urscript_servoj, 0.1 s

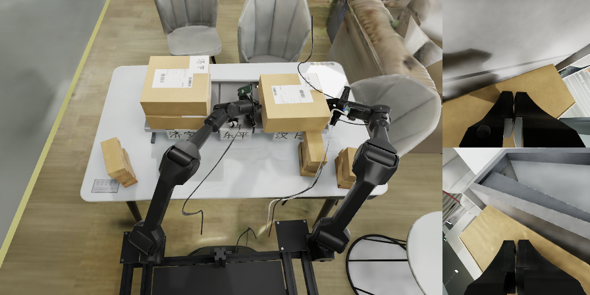R joints -30 124 -99 69 64 36, 521 -381 164, 67 57 -48, -72 35 -60, 0. L joints -32 134 -120 -34 27 -110, 520 -104 160, 55 -64 -54, 83 36 42, 0. Camera -136 49 954, 50 0 -87, -1 -100 -1
servoj([-0.5198, 2.1694, -1.7229, 1.2122, 1.1089, 0.6348]) # right
rq_move(255) # right
servoj([-0.5637, 2.3358, -2.0950, -0.5959, 0.4708, -1.9177]) # left
rq_move(255) # left

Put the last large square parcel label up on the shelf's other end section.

servoj([-0.5221, 2.1580, -1.7113, 1.2211, 1.0923, 0.6240]) # right
rq_move(254) # right
servoj([-0.5641, 2.3367, -2.0944, -0.5931, 0.4748, -1.9181]) # left
